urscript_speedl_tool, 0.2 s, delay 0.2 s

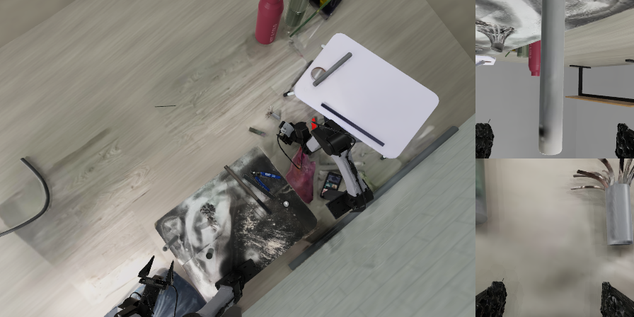R 249 1289 256, -54 72 43, 55 -9 83, 63. L -297 927 -337, 22 45 86, -97 1 24, 78. Camera 1330, 0 100 7, 100 0 0

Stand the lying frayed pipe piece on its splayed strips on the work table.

speedl(in_tool([-0.014, 0.022, 0.047, -0.02, 0.04, -0.01]), a=5) # right
rq_move(84) # right
speedl(in_tool([0.000, 0.000, 0.000, 0.00, 0.00, 0.00]), a=5) # left
rq_move(43) # left
